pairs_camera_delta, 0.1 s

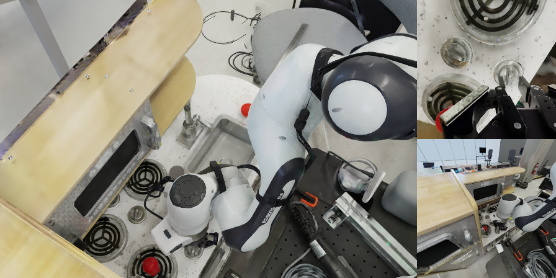R -42 283 1007, -2 53 85, 99 12 -6, 26. Camera 1054, 0 -50 -86

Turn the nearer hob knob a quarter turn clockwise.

position x=+0 y=+2 z=+6 rotation rx=+0.1 ry=-0.3 rz=+0.0 grip=-1
